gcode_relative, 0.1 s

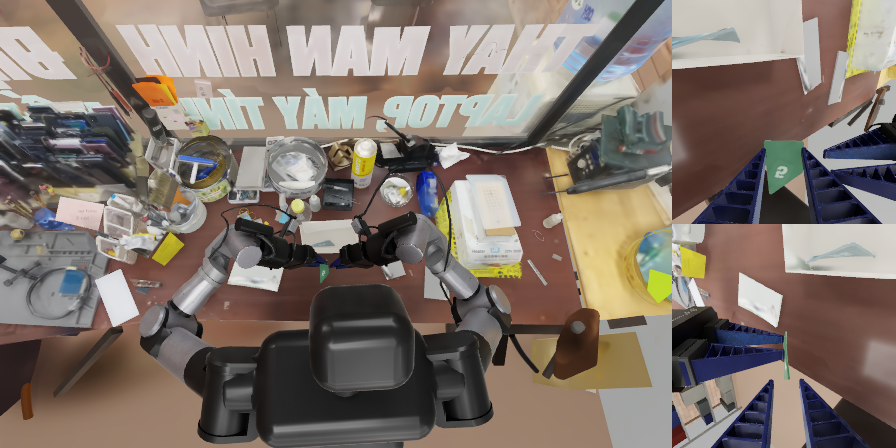R 283 0 177, 1 70 -71, 0 -71 -70, 25. L 300 42 149, -1 -70 -71, -1 -71 70, 34. Camera 58 11 1262, 31 -2 -95, -6 -100 0

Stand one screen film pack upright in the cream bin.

T1 G91 G1 X0.2 Y-0.4 Z-0.2 A0.0 B0.0 C0.0 S24.1
T2 G91 G1 X-0.5 Y-0.1 Z-0.2 A0.0 B0.0 C0.0 S0.0
